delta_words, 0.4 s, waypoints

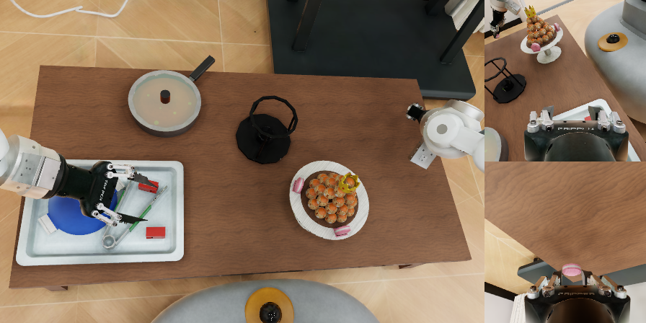R 597 797 541, 30 72 63, -90 -1 44, 31. L -46 709 231, 75 66 4, -20 27 -94, 60. Camera 1068, 16 90 41, 98 -18 0

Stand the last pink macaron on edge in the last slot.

R left 59 up 30 near 51 tipnear 19 cw 4 tipleft 14 close 2 L right 0 tipaway 0
